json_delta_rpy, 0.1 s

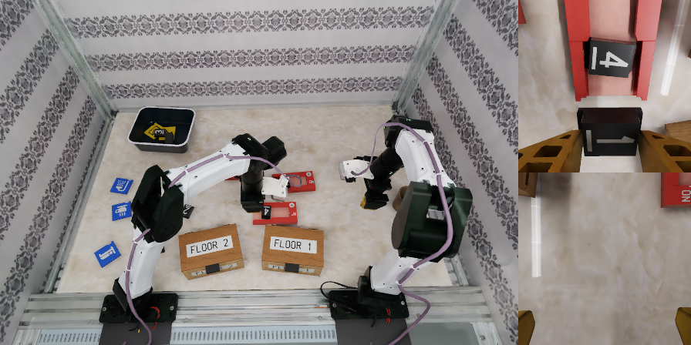R 279 -307 134, -1 32 -95, 100 6 0, 88. L 277 -5 79, -2 1 -100, -100 -1 2, 33. Camera -167 -41 893, 56 2 -83, -1 -100 -3

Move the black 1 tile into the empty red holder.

{"left": {"position": {"x": 12.4, "y": 9.3, "z": 1.1}, "rotation": {"roll": -0.6, "pitch": -0.3, "yaw": -0.2}, "grip": 0.29}}
